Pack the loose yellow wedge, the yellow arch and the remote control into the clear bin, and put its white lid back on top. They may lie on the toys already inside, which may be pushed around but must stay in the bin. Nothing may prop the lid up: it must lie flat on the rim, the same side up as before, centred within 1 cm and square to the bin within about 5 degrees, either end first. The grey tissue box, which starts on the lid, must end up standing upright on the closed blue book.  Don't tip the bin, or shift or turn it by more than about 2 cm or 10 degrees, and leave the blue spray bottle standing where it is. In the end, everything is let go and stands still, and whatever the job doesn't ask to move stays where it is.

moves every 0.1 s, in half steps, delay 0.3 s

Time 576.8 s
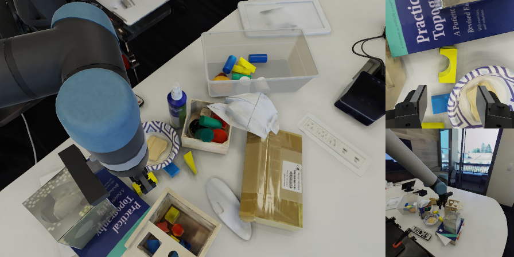C563 R474627288492599506437490577044

R487608515475490497500
R486596519477490499500
R488578521479492498500
R490558519485494499500
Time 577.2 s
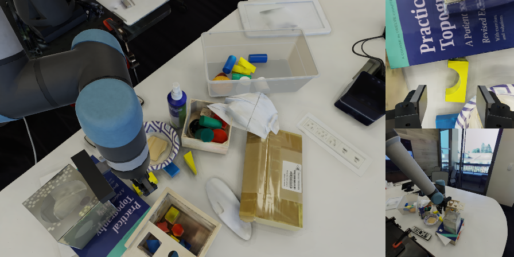C563 R473641288494600495434500575044

R493540516490496500500
R496524511
R500516508
R502510508
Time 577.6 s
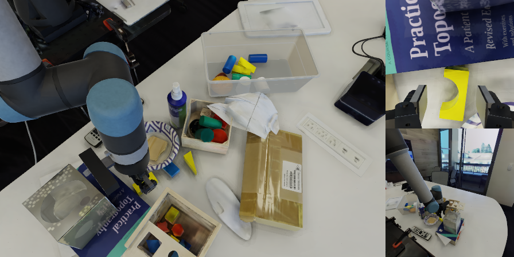C563 R471649289495599486432506573044

R501508506
R501508506
R501506506
R501504504
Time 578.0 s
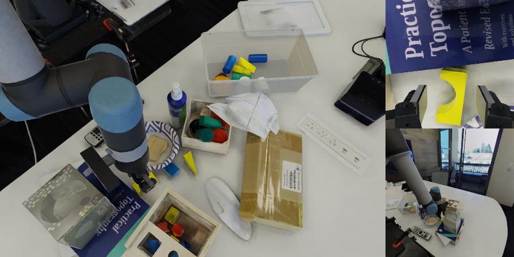C563 R471650290495599485432508573044

hold
hold
hold
hold
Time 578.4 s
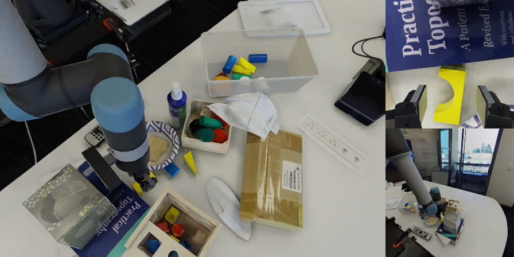C563 R471651291494599485432507573044

R497510497
R494522493
R494526491
R495534489
R495538487
R495542487
R497536486
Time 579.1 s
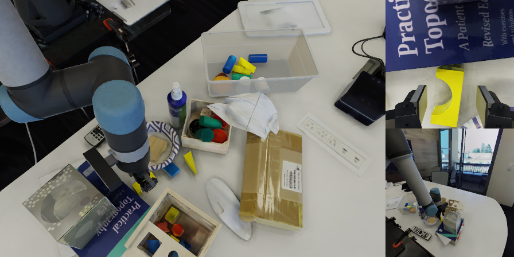C563 R471654291494599486431506573044

R499530486
R501524485
R501518487
R501512487
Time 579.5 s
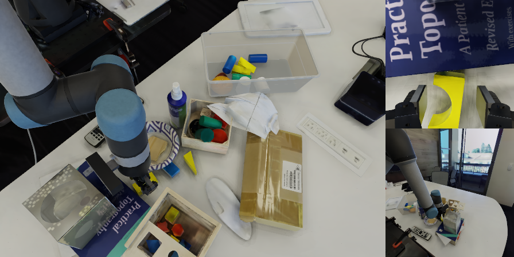C563 R471659290494599486431506573044

R500506490500500498460
R500502492500500498460
R500500492500500498460
R498498492
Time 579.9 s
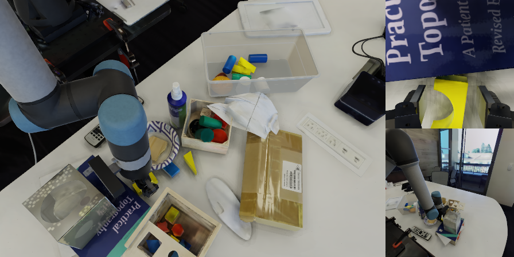C563 R471661289494599486431506572044

R498498492498502500464
R499496496498502500471
R499496496498502500471
R499496496500500500471
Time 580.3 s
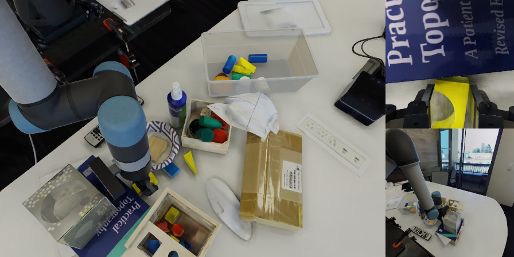C563 R471661289495599486431507572029

R500496498
R500496498
R500496498
R500496498
R505484495
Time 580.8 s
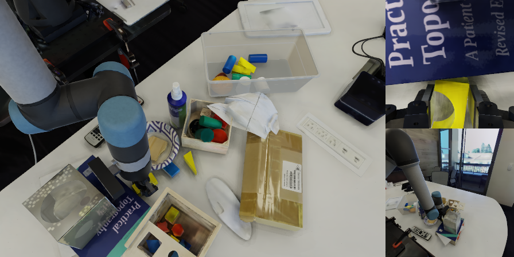C563 R471661289494599486431507572029

R508474490
R510474490
R509466494
R508462498
R506456501
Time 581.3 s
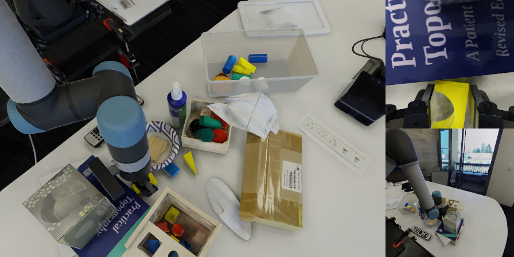C563 R471659288494599486431506572029

R507452503
R505450505
R506450507
R504450507
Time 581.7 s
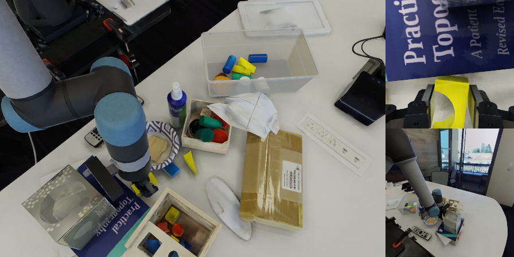C563 R472655287495599486431507573029

R504450509
R504460509
R504462509
R504460509
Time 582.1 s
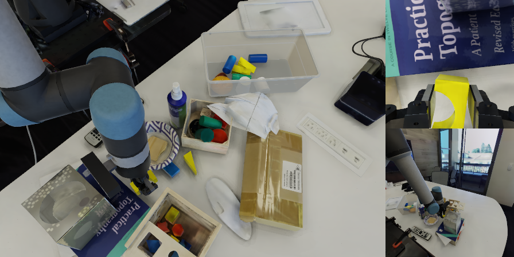C563 R472648287495599486431507572029

R504458509
R504454509
R502454510
R502452510
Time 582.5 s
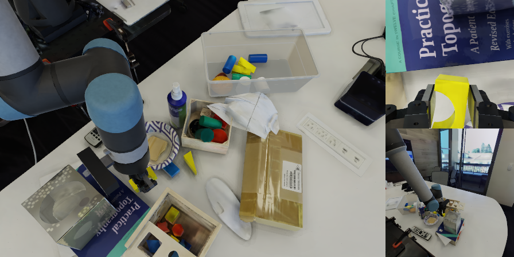C563 R472643288495599486431507572029

R502452510
R504452509
R504462509
R502474510
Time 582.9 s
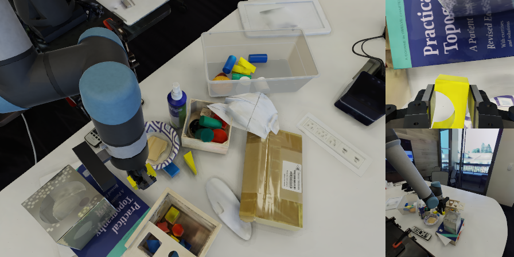C563 R473638288495599486431507572029

R502484508
R502492508
R501496506
R501500506
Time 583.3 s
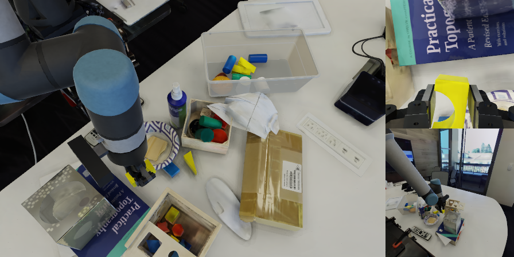C563 R473633288495599486431507572029

R501500506
R501502506
R501502506
hold
hold
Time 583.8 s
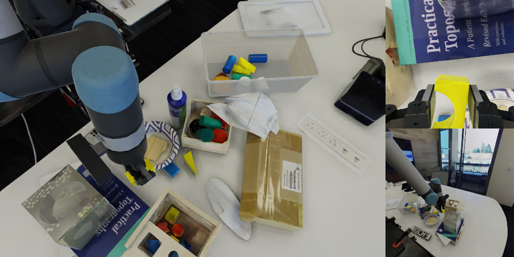C563 R473633289495599486431507572029

hold
hold
R512498499
R549496510500492500490
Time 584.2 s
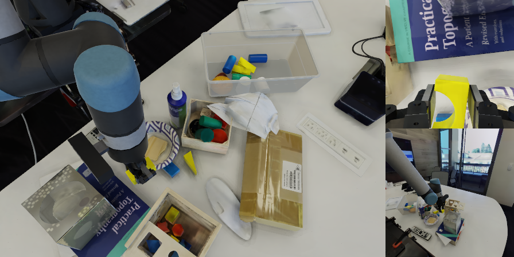C563 R473633290494599486431506572029

R604492526500480500490
R672486554500466502490
R737482589503452503490
R700486581503460503490
R739480619503450503490
R677486596502464502490
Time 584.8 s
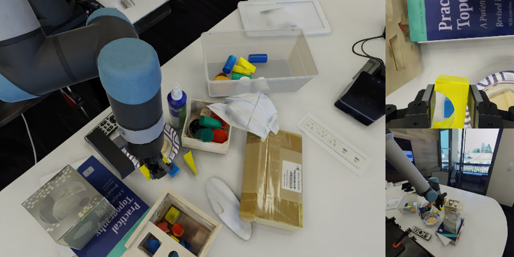C563 R487631294496599485425506566029

R720480642503454503490
R667486615502464502490
R710478671503452503490
R659484637501464504490
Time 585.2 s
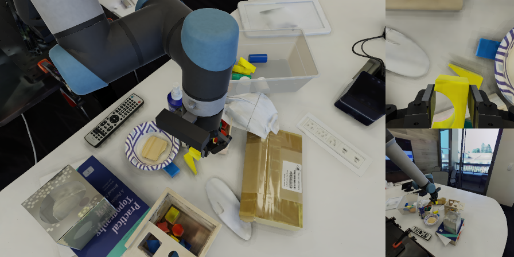C563 R513629306497599486414505551029

R695476697501452504490
R647482656501464504490
R674474716501454504490
R632482670501464504490
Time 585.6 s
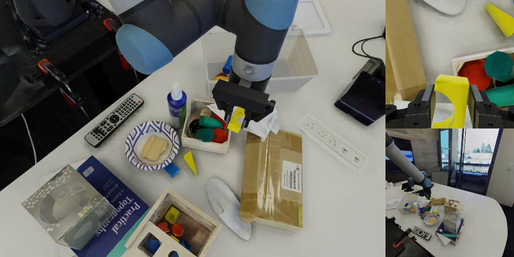C563 R535626324498599486406504535029

R647476722501458504490
R607482671501468504490
R614478712501462504490
R608474730501460504490
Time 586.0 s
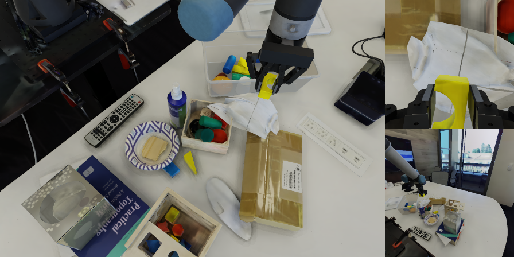C563 R554623347500599486402502518029

R584480686500468502490
R571482681500470502490
R551486640500476502490
R534492597500484502490
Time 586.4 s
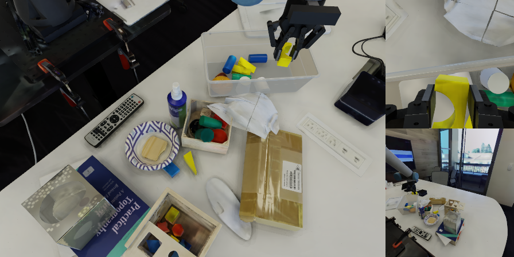C563 R568620372501599486400501503029

R522496561500490502490
R511500530
R507502515
R503504505
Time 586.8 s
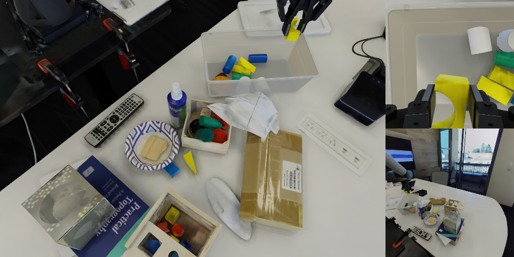C563 R573618388501599486400500494029

R502504502
R502504500
hold
hold
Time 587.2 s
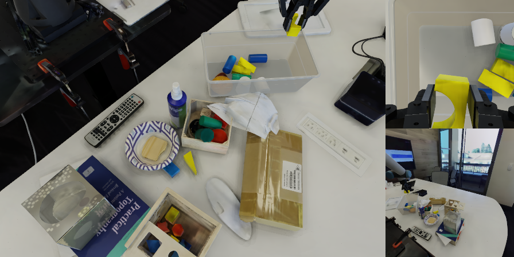C563 R574618390501599486400500493029

hold
hold
hold
hold
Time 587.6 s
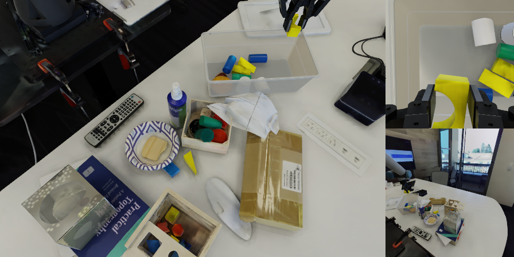C563 R574619390501599486400500493029

R506550499
R510660498
R506768499
R502744500
R492738502
R488662503
R488604503
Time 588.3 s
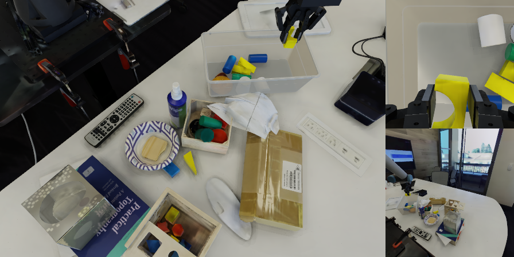C563 R576638389501599486400500493029

R492558502
R494530501
R496512501
hold
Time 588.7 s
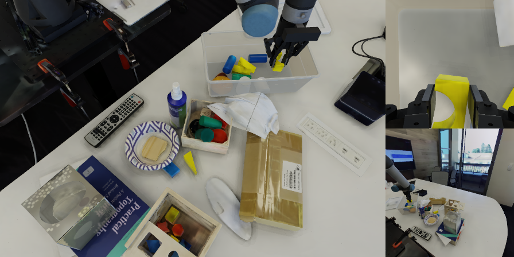C563 R575657390501599486400500493029

R498494500
R500490500
R500490500
R502490500
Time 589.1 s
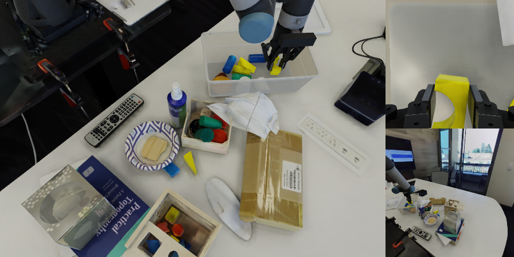C563 R574660390501599486400500493029

R502490500
R504492499
R502494500
hold
hold
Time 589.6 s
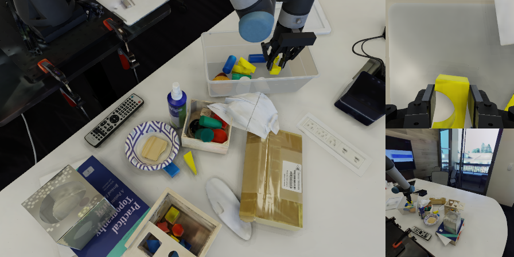C563 R574659390501599486400500493029

hold
R500502500500500500514
R500502500500500500511
R500502500500500500511
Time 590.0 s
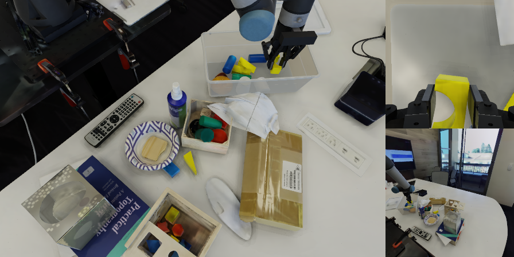C563 R574658390501599486400500493029

R500502500500500500511
R500502500500500500511
hold
hold
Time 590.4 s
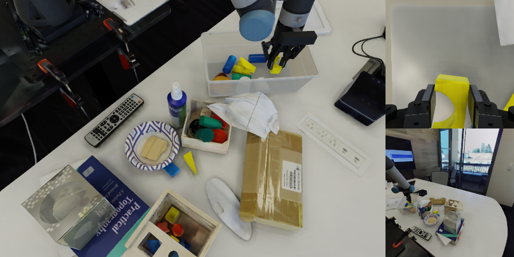C563 R574658390501599486400500493041

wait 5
R500490500
R500478500
R500466500
R500454500
R500458500
R500462500
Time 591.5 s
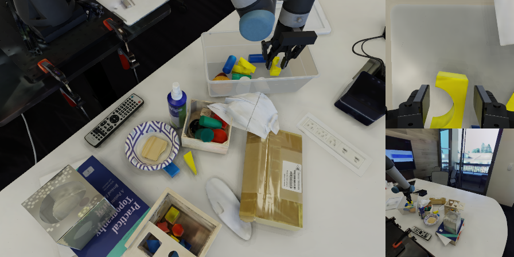C563 R574658390501599486400500493040

R500466500
R500474500
R500480500
R498486500
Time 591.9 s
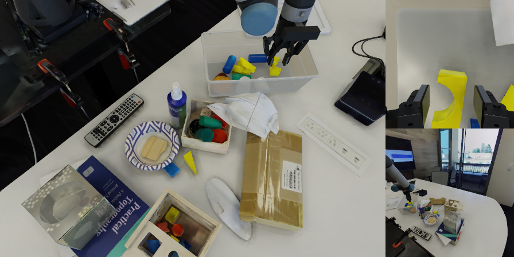C563 R574653390501599486400500493040

R498490500
R498492500
R498496500
R500498500
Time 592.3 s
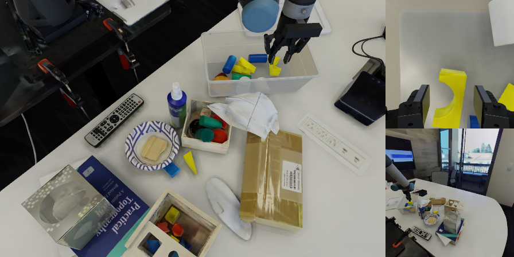C563 R574651390501599486400500493040

hold
hold
R495472495504500501500
R481406486515500501500
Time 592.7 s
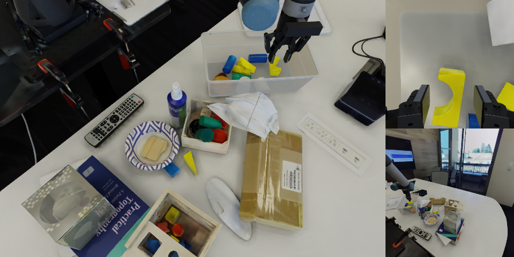C563 R574650390501599486400500493040

R461344480527500502500
R454328479529500502500
R460362484525500501500
R471408490516500500500
R482450494508500500500
R491476496
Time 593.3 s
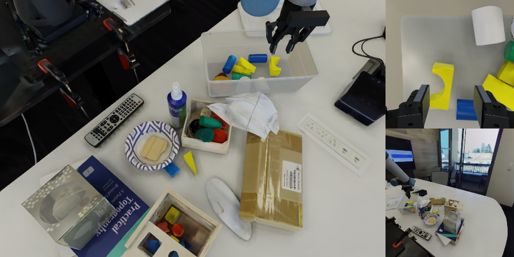C563 R570634388500600496400500493040

R497490497
R499496496
hold
hold
